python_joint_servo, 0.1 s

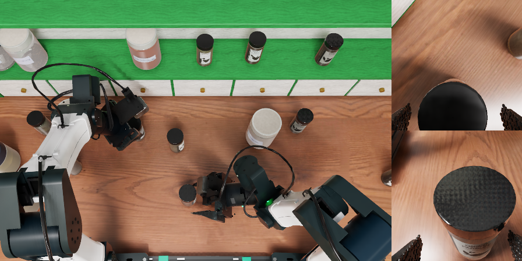R joints 40 98 18 42 -45 -24, 167 32 51, 0 89 -46, 100 -1 -3, 71. L joints 3 99 60 -35 26 52, 358 206 82, 28 -41 -87, -81 -59 2, 72. Camera 31 32 906, 36 0 -93, 0 -100 0
right.servo_j([0.699, 1.713, 0.316, 0.729, -0.781, -0.425])
right.gripper.move(0.071)
left.servo_j([0.046, 1.726, 1.052, -0.608, 0.449, 0.916])
left.gripper.move(0.072)

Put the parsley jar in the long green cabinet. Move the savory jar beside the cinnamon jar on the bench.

right.servo_j([0.726, 1.757, 0.359, 0.774, -0.745, -0.389])
right.gripper.move(0.072)
left.servo_j([0.037, 1.749, 1.046, -0.583, 0.426, 0.899])
